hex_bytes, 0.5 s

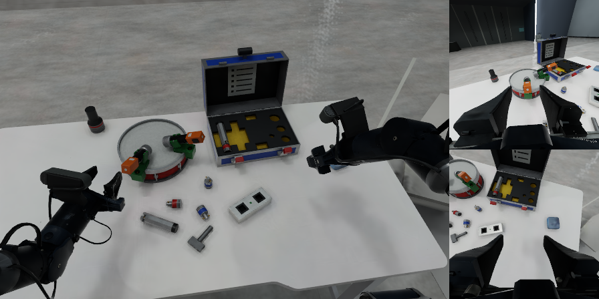R 240 520 436, -23 82 52, 92 1 39, 76. L -245 542 389, 18 22 96, 98 3 -19, 52. Camera 723, 1 76 65, 100 -2 0

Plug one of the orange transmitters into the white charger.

8008008008008008003906BB8159107D37AE7E5834
